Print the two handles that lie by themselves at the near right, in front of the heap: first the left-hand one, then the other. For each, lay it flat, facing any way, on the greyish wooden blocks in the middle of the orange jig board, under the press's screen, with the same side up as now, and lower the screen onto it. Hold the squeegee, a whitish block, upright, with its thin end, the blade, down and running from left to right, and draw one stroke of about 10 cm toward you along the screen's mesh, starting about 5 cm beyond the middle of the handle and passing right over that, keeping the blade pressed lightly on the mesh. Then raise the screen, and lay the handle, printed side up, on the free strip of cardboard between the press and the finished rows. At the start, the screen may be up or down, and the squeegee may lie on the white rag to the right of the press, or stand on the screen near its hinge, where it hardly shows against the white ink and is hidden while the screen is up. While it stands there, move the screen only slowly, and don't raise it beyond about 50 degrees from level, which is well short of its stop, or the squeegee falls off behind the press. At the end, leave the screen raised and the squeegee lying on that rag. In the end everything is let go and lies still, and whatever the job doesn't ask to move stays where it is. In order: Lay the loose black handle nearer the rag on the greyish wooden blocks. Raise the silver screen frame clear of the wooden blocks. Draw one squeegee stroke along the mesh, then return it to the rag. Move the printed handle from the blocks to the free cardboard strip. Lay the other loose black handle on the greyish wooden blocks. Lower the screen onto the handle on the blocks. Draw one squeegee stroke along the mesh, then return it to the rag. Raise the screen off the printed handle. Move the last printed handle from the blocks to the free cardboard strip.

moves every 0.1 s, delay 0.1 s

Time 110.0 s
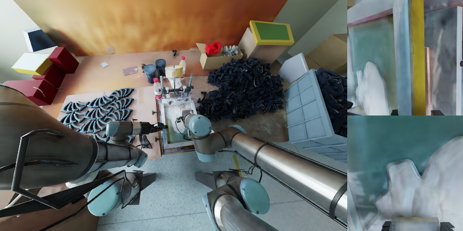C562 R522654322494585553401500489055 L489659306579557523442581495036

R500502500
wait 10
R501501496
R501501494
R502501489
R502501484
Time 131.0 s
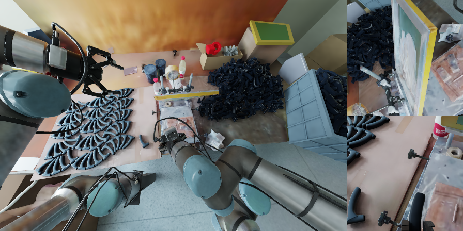C562 R494628282471581551587500549018 L454571320567569528478555419087

hold
hold
hold
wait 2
R497501503
R490502509
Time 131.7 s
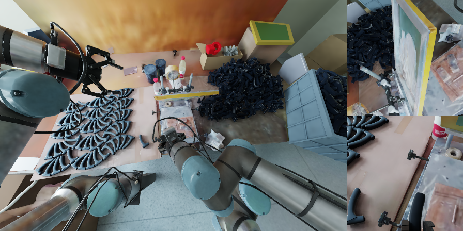C562 R494628282471581552587500549018 L454570320567569528478555419087

R477504519
R463508530
R447514541
R434524551
R423536558
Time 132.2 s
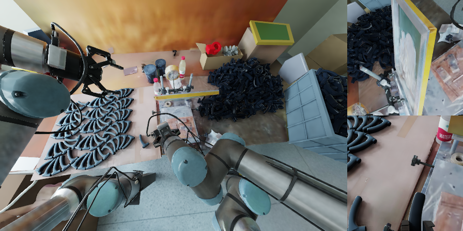C562 R486630288471581551587500549018 L454571320567569528478555419087

R415550561
R411565561
R412577558
R433564542
R438569537
